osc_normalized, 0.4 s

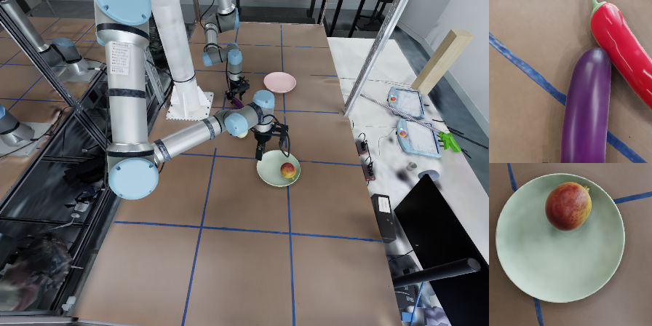R 451 -496 171, 0 0 -100, -19 -98 0, 87. L 287 32 28, 0 1 -100, -79 -61 0, 63. Camera 413 -1133 994, -4 57 -82, 100 6 0

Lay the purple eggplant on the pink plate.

[0.000, 0.000, 0.000, 0.000, 0.000, 0.000, -1.00, 0.012, -0.014, -0.028, 0.000, 0.000, 0.000, 0.48]
